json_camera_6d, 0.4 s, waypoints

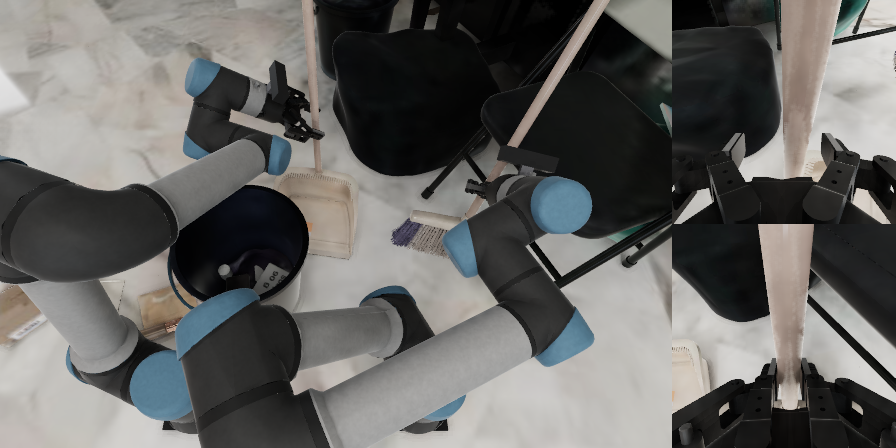R 311 -69 801, 3 -16 99, 97 24 1, 18. L -46 -246 931, 78 15 60, 15 90 -42, 68. Camera 992, 2 -51 -86
{"right": {"position": [0.311, -0.069, 0.801], "rotation": [0.236, -0.959, -0.159, 0.971, 0.237, 0.012], "gripper": 0.018}, "left": {"position": [-0.046, -0.246, 0.931], "rotation": [0.604, -0.417, -0.680, 0.149, 0.896, -0.418], "gripper": 0.068}}

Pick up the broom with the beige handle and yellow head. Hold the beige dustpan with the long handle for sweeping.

{"right": {"position": [0.311, -0.069, 0.801], "rotation": [0.237, -0.959, -0.158, 0.971, 0.237, 0.013], "gripper": 0.000}, "left": {"position": [-0.053, -0.236, 0.925], "rotation": [0.576, -0.421, -0.701, 0.151, 0.897, -0.415], "gripper": 0.035}}
